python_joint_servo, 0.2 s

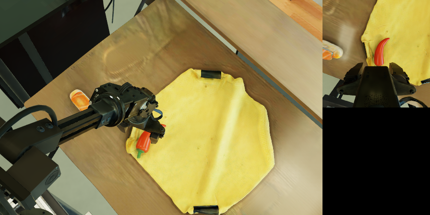R joints 9 11 36 2 41 -18, 263 38 75, 2 1 -100, 44 -90 0, 55. Camera 122 -173 824, 25 27 -93, 73 -68 0
arm.servo_j([0.157, 0.186, 0.636, 0.043, 0.721, -0.319])
arm.gripper.move(0.055)

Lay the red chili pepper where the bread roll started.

arm.servo_j([0.142, 0.214, 0.639, 0.039, 0.698, -0.277])
arm.gripper.move(0.056)
